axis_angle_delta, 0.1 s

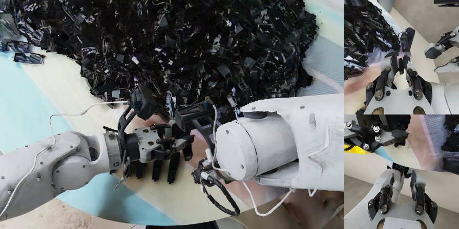R 268 -58 178, -6 20 -98, 24 -95 -21, 46. L 356 -29 143, 11 -97 -21, -78 -22 58, 10. Camera 226 22 863, 24 -3 -97, -13 -99 0

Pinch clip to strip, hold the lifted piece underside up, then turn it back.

right position: 0.0 0.0 0.0; gripper: 4.6
left position: 0.0 0.0 0.1; rotation: 0.10 -0.97 -0.20 16.9; gripper: 0.0
